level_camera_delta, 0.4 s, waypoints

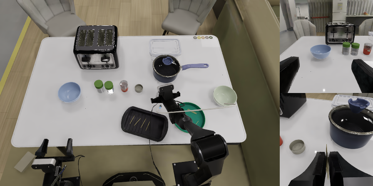R 123 858 456, -23 48 85, 96 -1 27, 3. L -352 790 162, -4 7 100, 100 5 4, 82. Camera 975, 1 89 45, 100 -1 0

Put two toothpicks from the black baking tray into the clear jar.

R500528494502499501497
